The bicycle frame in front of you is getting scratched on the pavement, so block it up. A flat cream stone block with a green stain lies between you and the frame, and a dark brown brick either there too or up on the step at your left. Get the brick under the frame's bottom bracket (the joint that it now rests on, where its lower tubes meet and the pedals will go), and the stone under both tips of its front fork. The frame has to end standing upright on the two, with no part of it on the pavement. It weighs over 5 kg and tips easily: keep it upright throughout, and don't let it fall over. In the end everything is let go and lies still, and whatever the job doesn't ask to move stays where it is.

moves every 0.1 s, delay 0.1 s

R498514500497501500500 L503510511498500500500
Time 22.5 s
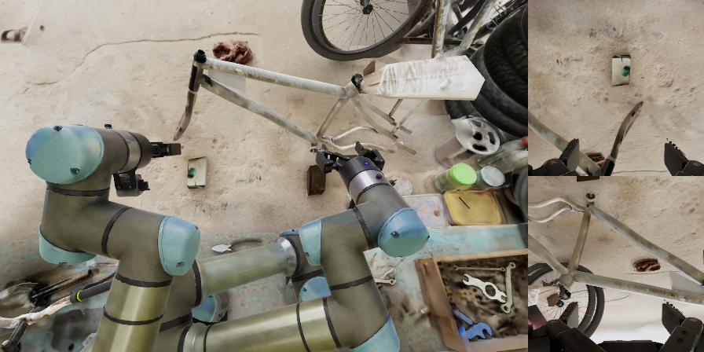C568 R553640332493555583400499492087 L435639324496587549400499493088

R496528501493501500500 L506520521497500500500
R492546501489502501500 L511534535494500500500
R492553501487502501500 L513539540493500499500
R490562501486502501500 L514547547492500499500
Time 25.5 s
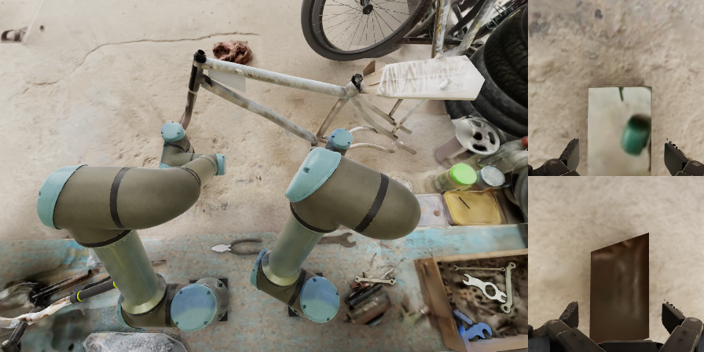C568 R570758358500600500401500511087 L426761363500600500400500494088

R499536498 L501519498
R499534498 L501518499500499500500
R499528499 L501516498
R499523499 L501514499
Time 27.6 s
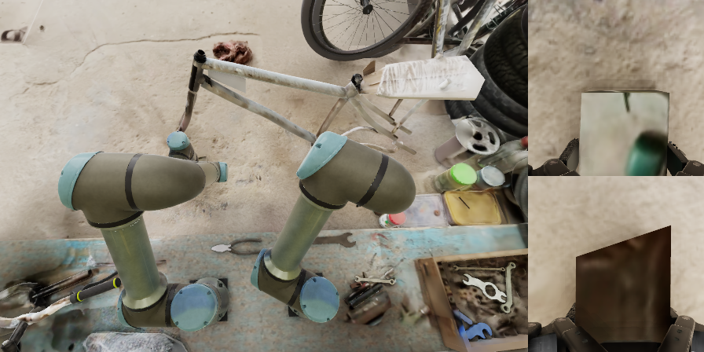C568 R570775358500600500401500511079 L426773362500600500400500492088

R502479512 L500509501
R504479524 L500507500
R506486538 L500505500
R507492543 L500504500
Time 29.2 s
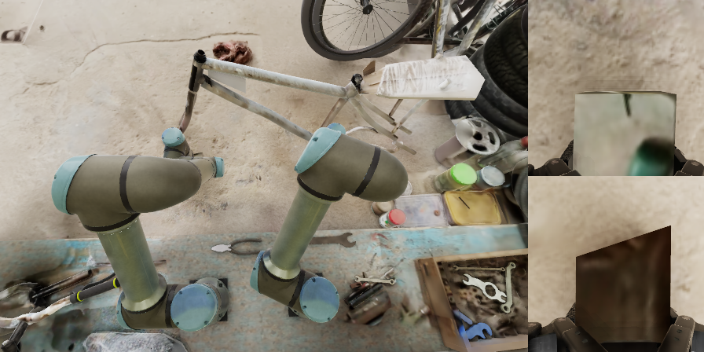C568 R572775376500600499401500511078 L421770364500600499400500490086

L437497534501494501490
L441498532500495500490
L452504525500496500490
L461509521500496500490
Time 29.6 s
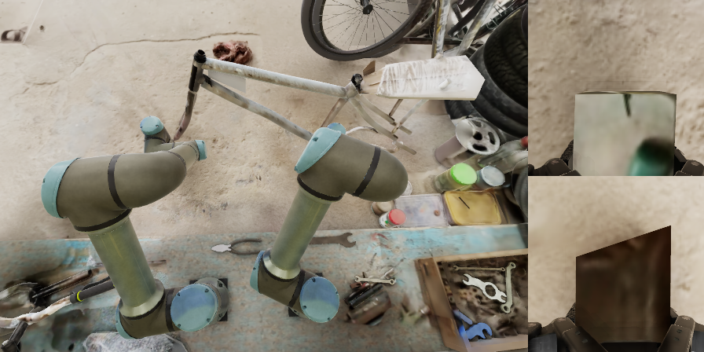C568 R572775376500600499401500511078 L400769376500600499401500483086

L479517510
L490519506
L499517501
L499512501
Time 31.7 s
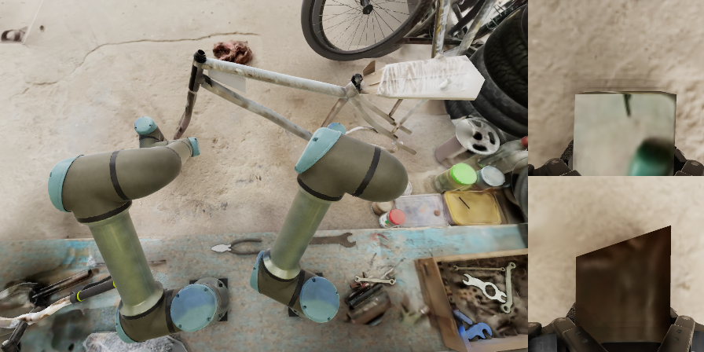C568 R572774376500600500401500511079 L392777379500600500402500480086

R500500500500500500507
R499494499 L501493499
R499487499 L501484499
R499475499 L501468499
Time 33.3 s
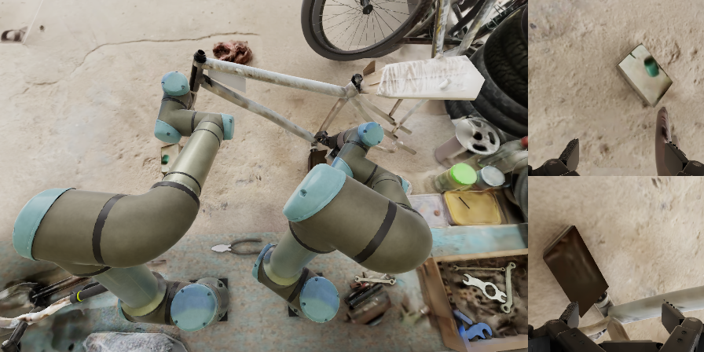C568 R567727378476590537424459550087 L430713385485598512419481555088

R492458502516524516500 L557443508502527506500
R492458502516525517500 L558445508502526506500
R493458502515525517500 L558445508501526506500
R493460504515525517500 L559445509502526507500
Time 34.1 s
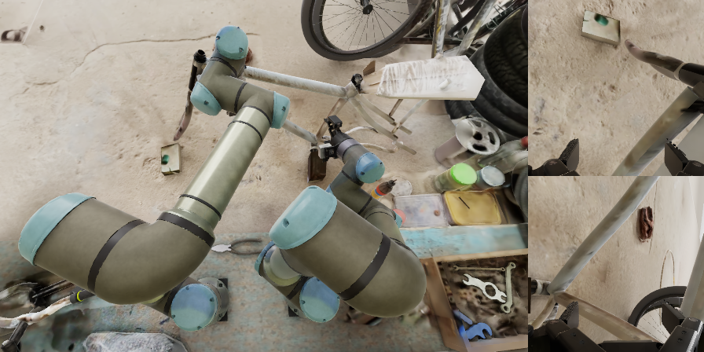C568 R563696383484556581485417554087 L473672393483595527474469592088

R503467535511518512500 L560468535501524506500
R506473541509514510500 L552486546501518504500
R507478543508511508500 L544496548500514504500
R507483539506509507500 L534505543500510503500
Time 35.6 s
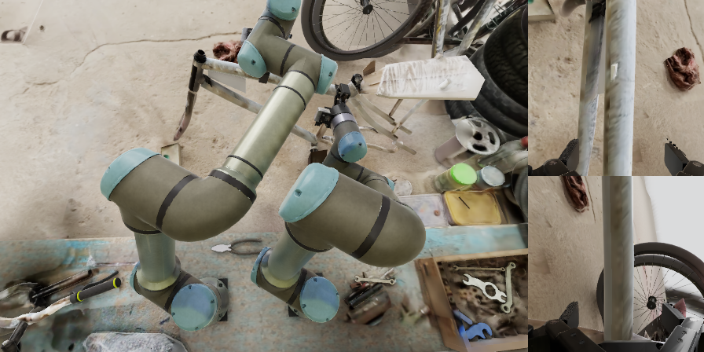C568 R566679407500537593518409536087 L502661418487593535512466593088

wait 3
L498513504500500500491
L496526508500500500491
L495535512500500500483
L495535513500500500491
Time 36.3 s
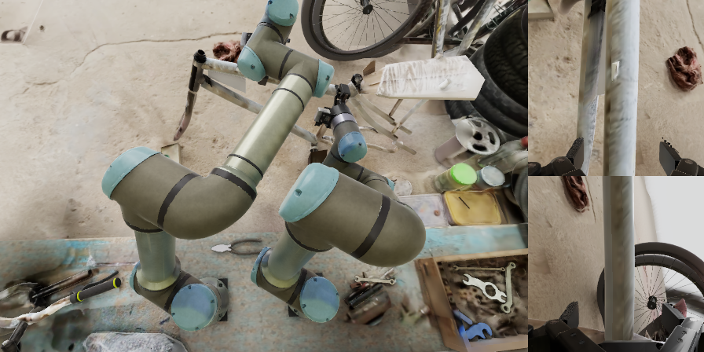C568 R566679407500537593518409537087 L501667420487593535512466593079

L496529511500500500483
L497524509500500500491
L499512505500500500491
L499505502
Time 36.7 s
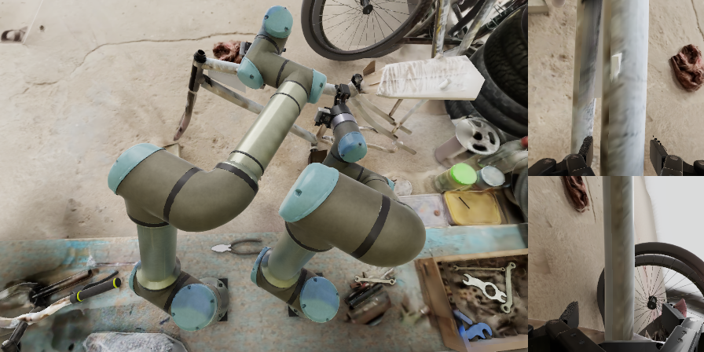C568 R566679407500537593518409537087 L500677423487593535512466593062

hold
hold
L500499500500500500486
L500499500500500500486
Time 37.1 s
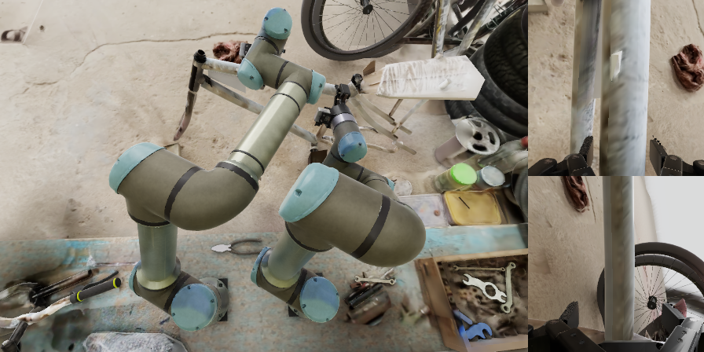C568 R566679407500537593518409537087 L499678424487593535512466593062

L500500500500500500478
L500500501500500500491
L500500501500500500480
L500500501500500500487
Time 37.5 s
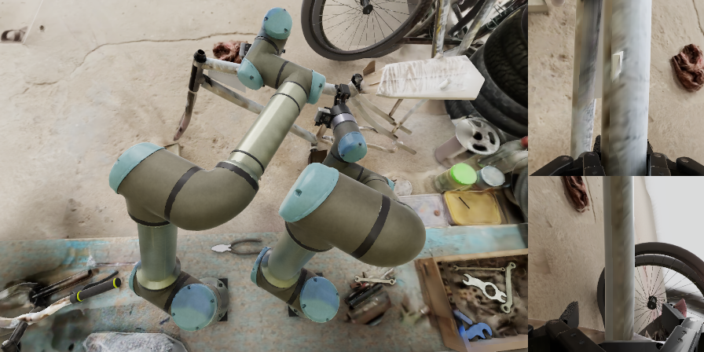C568 R566679407500537593518409537087 L499678424487593535512467593040

L500500501500500500461
L500500501500500500461
L500500501500500500461
L500499500
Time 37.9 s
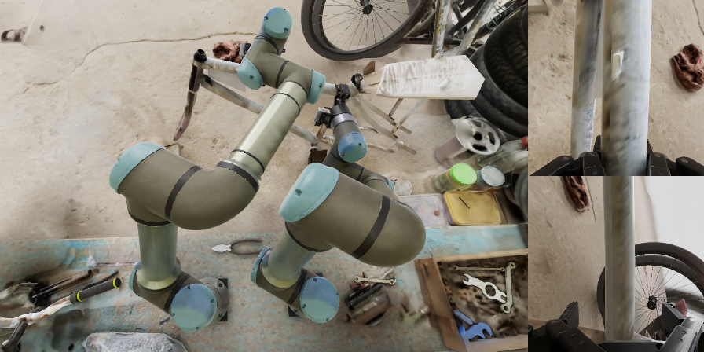C568 R566679407500537593518409537087 L499678424487593535512467593040

L500498500
L500498500
L500497500
L500496500
L500496500
L500495500
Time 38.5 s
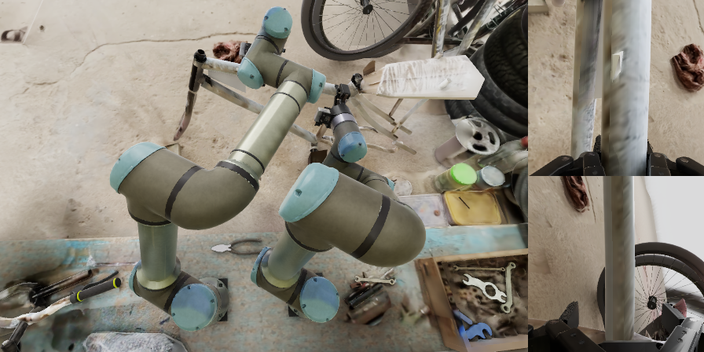C568 R566679407500537593518409537087 L499678424487593534512467594040

L502494500
L503493500501500501490
L505491500
L507489500502500502490
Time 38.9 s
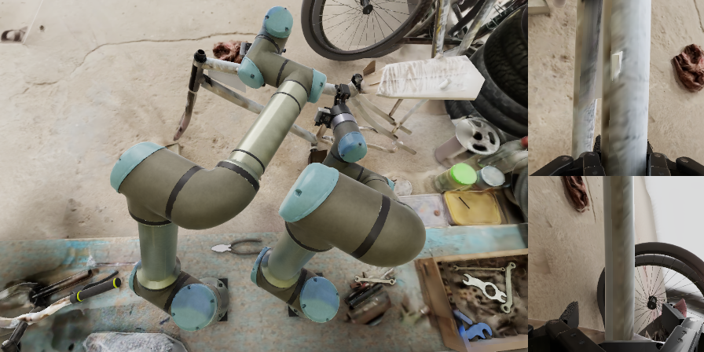C568 R566679407500537593518409537087 L500678424486593534512468594040

L509488500
L511487499502500502490
L513486499502500502490
L514485498502500503490
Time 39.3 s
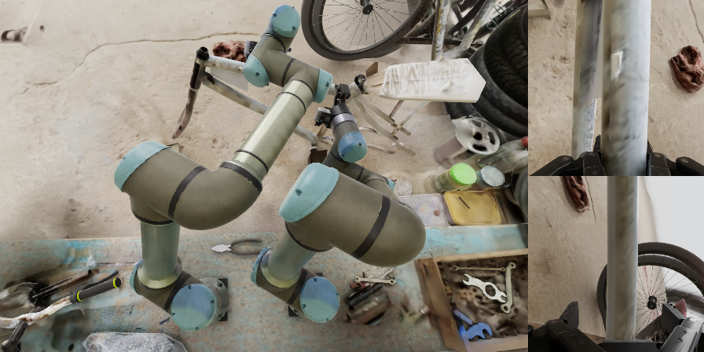C568 R566679407500537593518409537087 L502676423483592535513467594040

L510488499
L509488498502500502490
L510488496502499503490
L509488496
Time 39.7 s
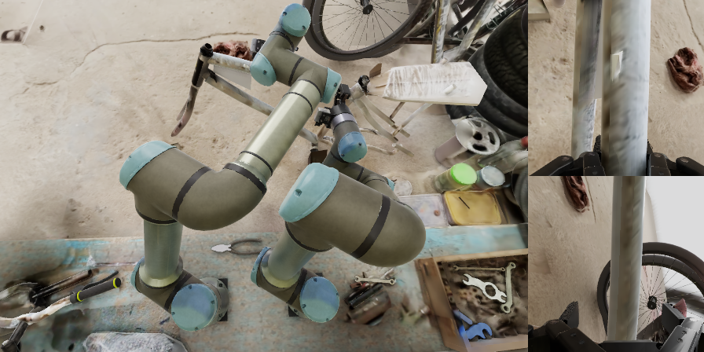C568 R566679407500537593518409537087 L506673422480591535514467593040

L506491494501498501490
L500494493501497500490
L499494489501496500490
L499494489501496499490
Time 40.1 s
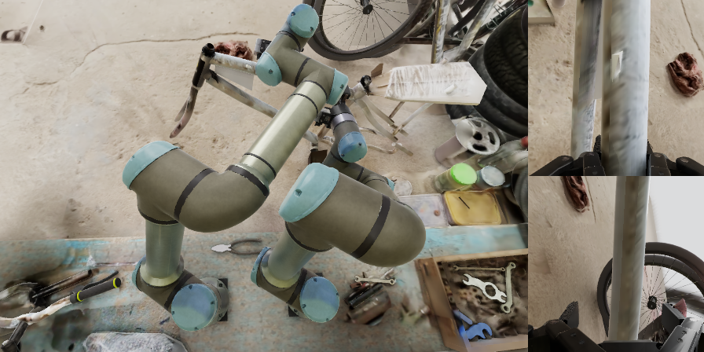C568 R566679407500537593518409537087 L507672420477591535512467594040

L499494489501496499490
L499494489501496499490
L500494489501496499490
L499494489501496500490
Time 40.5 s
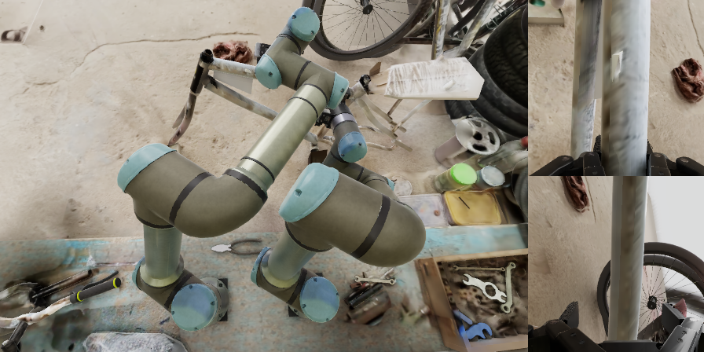C568 R566679407500537593518409537087 L506672416476591534507467594040

L499494489501496500490
L499494489501496500490
L499495489501496499490
L499495489501496499490
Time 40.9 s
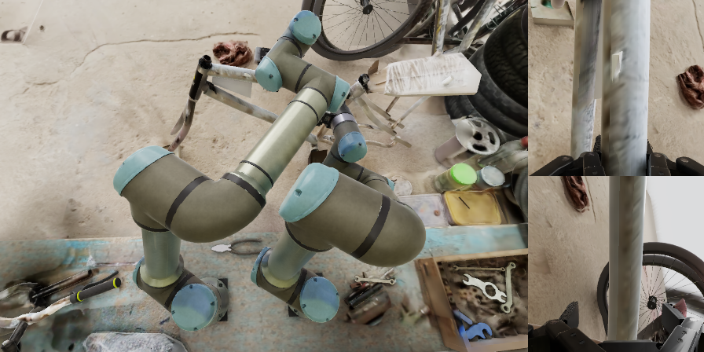C568 R566679407500537593518409537087 L506672413474591533502467594040

L500494492
L501494493501497500490
L501494494
L500494493501497500490
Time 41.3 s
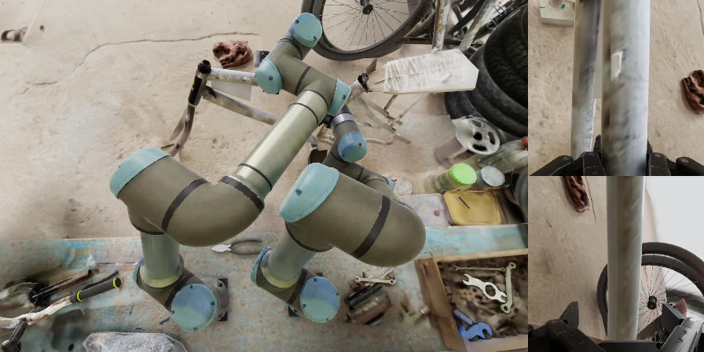C568 R566679407500537593518409537087 L505672410473591532498467594040

L500495494
L500494494501497499490
L500494495
L500495496
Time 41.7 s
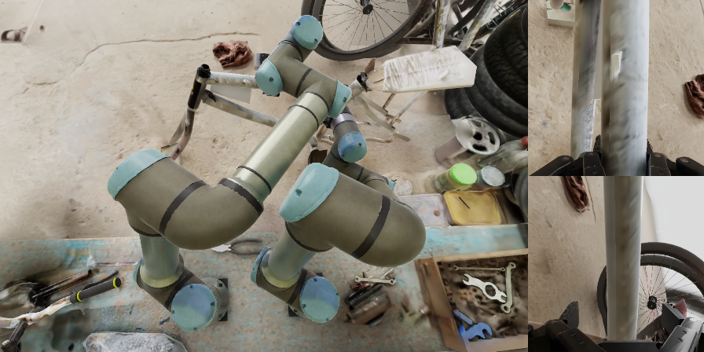C568 R566679407500537593518409537087 L505672408472591531495467594040

L499496497
L497496498501499498490
L497496498
L497497499
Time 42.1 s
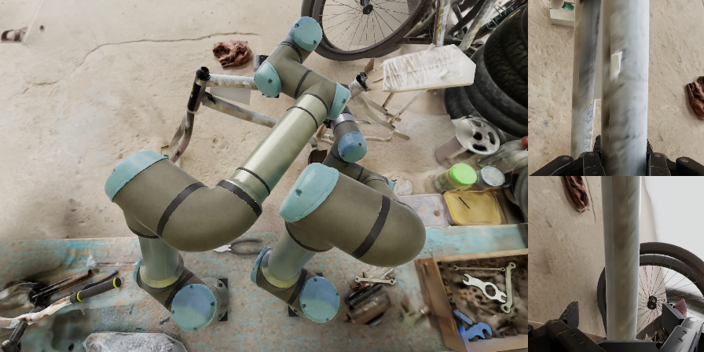C568 R566679407500537593518409537087 L504673406472591530494467594040

L498496500
L498496501
L498496500
L499496500
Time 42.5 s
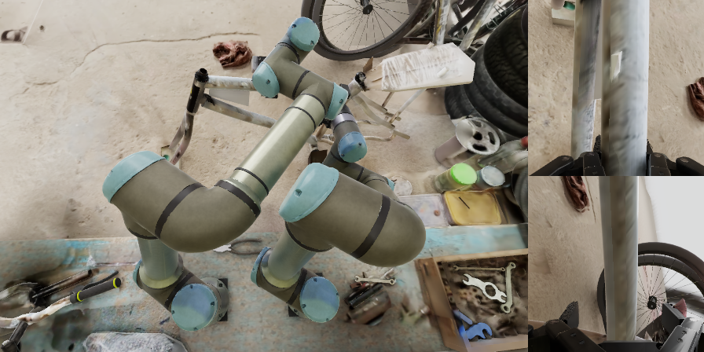C568 R566679407500537593518409537087 L503673406472591530494467594040

L499496500
L500496500501500498490
L500497500
L499498500
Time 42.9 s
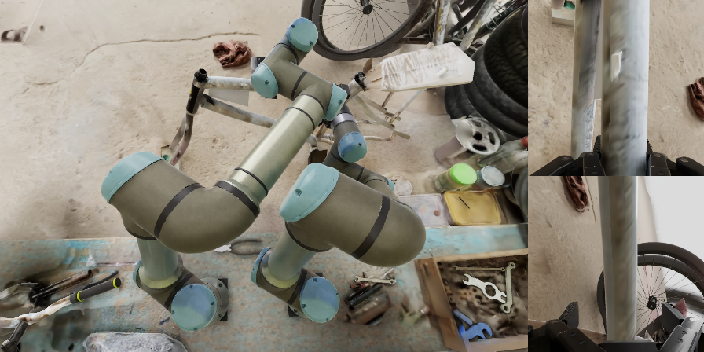C568 R566679407500537593518409537087 L503674406473591530493467594040

hold
L499499500
L499500500
L499501500
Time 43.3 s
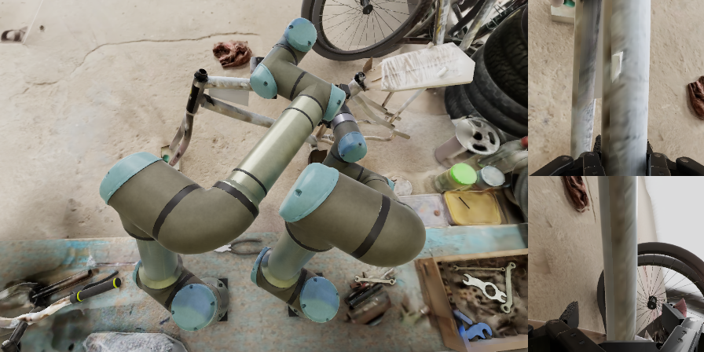C568 R566679407500537593518409537087 L503674406474592531493467594040

hold
hold
hold
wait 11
R500500499 L499501499500500500514
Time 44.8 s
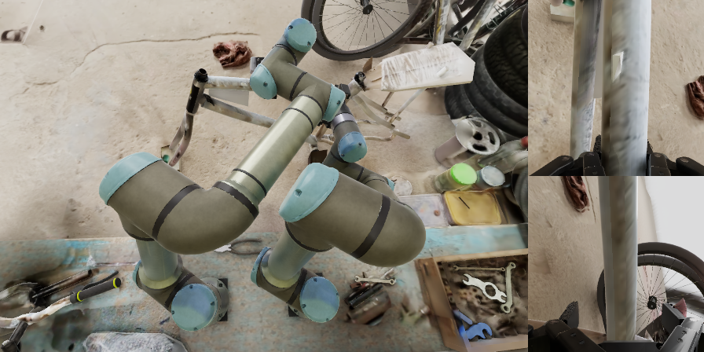C568 R566679407500537593518409537087 L503674406474592531493466594040

L499501499500500501505
L499501499500500501518
L499501499500500501514
R503499500501495501500 L501500500500500500530
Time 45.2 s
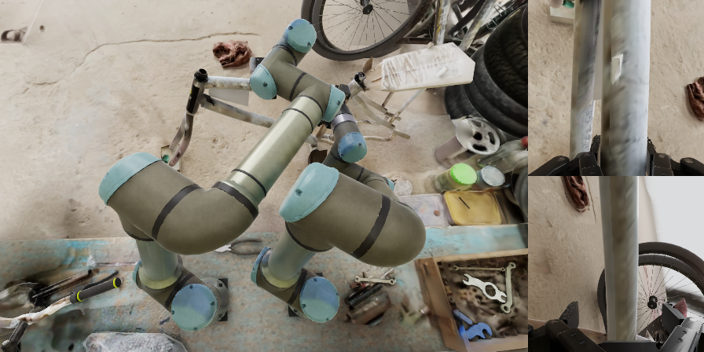C568 R567680406500537593518409537087 L502674406474591531493466594051

R507499500501490502500 L501500500500500500519
R510500500501487503491 L503491497500500500530
R509501501500487503491 L505485494500500500519
R507503506500489503487 L508470490500500500513
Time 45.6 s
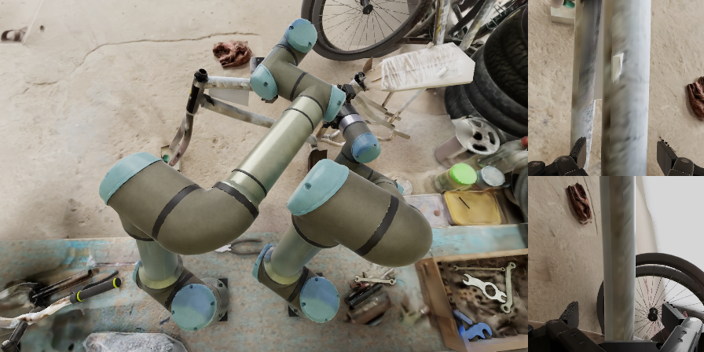C568 R569679406488536592516409538083 L503673406473591531493466594080

R505505512500491502495 L509461488
R501509519500495502492 L500448495
R499510523500497501500 L489442503
R496511525500498501492 L476442513
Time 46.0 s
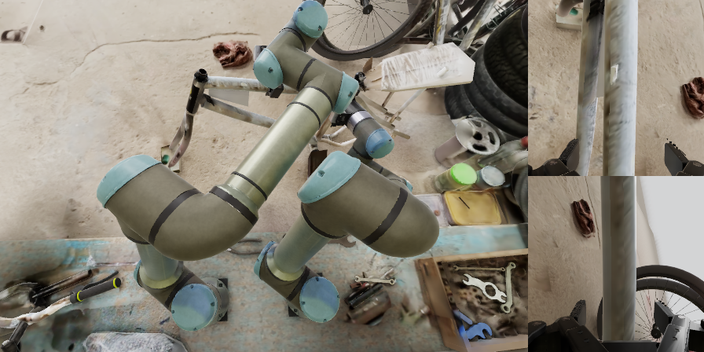C568 R570681411478536591515409539072 L505658403474591531493466594088

R495510525500499500495 L471449517
R495509521500500500491 L472458518
R495508517500500500495 L475463516
R498505509500500500495 L486479509
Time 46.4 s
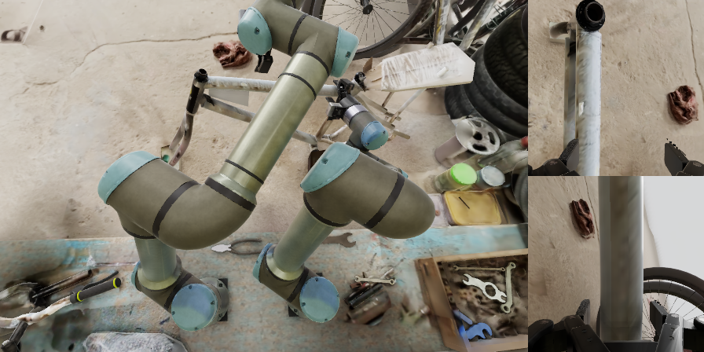C568 R568684419477535591514409539065 L496641408474591531493466594088

R499503504 L493491505
hold
hold
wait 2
R500500500499500500486
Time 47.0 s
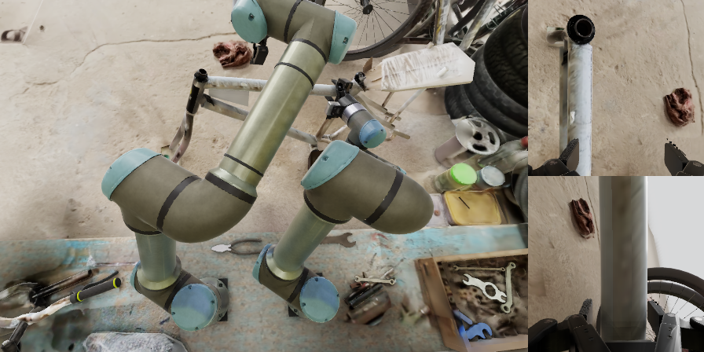C568 R568685421477535591514409539061 L493636410473591531493466594088

R500499500499500500486
R500499500500500500478
R500498500500500500490
R499499500500500500479
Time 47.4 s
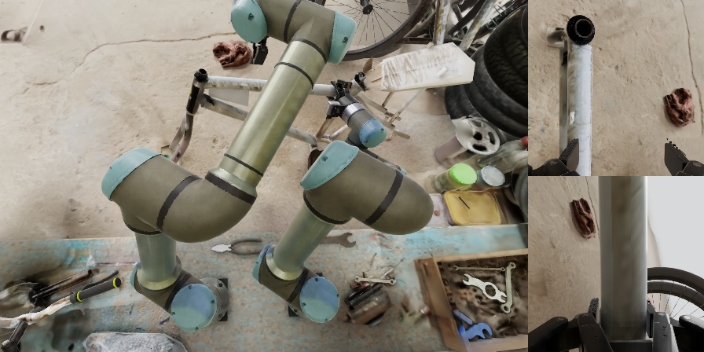C568 R568685421477536590515409540043 L493636410473591531493466594088

R500499501500500500487
R500499501500500500460
R500499501500500500460
R500499500500500500460
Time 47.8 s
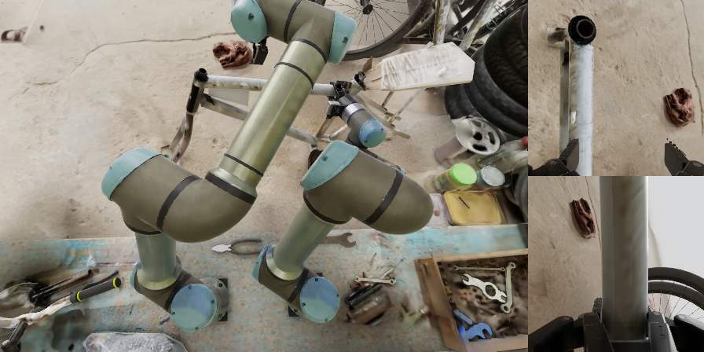C568 R568685421477536590515410540039 L493636410473591531493466594088

R500498500
R500497500
R500497500
R500496500
R500496500
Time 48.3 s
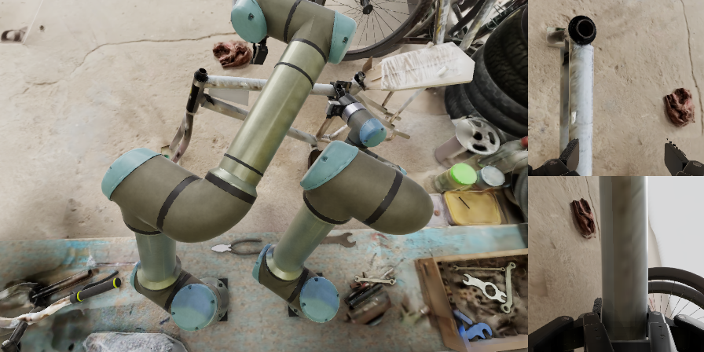C568 R568685421477536590515410540039 L493636410473591531493466594088

R500495500
R500494500
R500493500
R500493500
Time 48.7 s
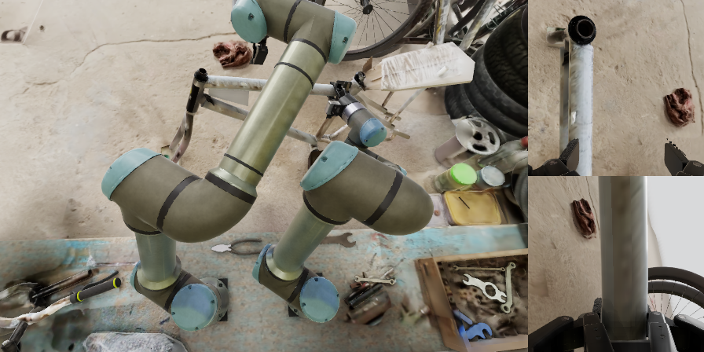C568 R568685421477537590515410541039 L493636410473591531493466594088

R500492501
R500491501
R500491501
R500490500
